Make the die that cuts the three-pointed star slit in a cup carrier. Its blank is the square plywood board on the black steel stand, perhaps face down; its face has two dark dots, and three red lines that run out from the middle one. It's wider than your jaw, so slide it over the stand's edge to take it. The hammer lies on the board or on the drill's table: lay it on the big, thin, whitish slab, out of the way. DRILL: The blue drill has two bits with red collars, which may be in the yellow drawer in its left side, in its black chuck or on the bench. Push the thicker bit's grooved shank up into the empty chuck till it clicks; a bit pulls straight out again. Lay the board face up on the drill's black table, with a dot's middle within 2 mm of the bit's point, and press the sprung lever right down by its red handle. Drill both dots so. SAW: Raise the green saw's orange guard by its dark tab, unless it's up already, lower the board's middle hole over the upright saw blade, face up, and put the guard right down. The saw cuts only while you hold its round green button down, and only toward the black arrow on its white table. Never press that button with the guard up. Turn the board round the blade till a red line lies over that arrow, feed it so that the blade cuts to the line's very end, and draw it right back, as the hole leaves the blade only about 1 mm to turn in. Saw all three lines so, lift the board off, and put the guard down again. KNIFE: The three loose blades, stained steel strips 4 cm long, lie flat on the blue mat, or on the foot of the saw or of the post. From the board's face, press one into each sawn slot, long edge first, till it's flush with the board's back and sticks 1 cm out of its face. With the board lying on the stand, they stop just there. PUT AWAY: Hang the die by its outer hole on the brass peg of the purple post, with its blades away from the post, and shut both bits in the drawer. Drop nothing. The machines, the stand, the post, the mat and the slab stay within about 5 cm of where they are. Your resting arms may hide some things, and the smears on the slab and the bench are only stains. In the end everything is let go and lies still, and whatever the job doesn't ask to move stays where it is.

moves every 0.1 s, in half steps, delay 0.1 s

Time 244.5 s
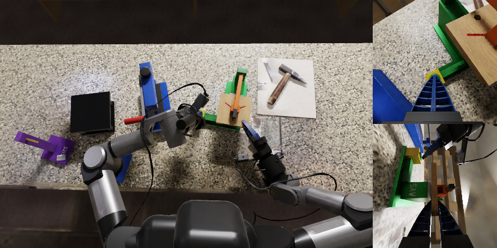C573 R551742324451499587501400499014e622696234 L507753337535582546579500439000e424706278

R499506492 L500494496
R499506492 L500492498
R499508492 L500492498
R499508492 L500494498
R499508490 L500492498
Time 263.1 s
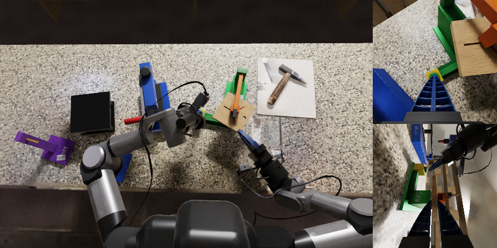C573 R546743314441500580499400500014e624694230 L507750336535582545579500439000e424704279

R492500497
R492500497500506502490
R494500499500508500490
R492500497498508502490
R492500497498508502490
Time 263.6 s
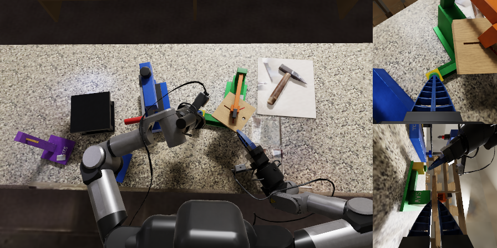C573 R545743314447500585499400500014e623697231 L507750336535582545579500439000e424704279

R490500497500508502490
R490500497500508500490
R490500497498508500490
R492500497498508502490
R496500496
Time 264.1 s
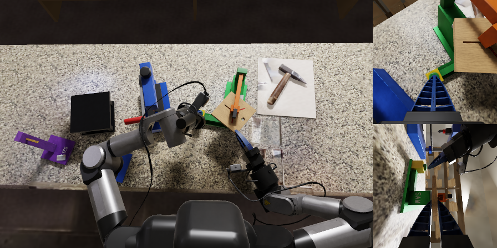C573 R543743314453500589499400500014e622700231 L507750336535582545579500439000e424704279

R498500496
hold
hold
R500500500
R502498500
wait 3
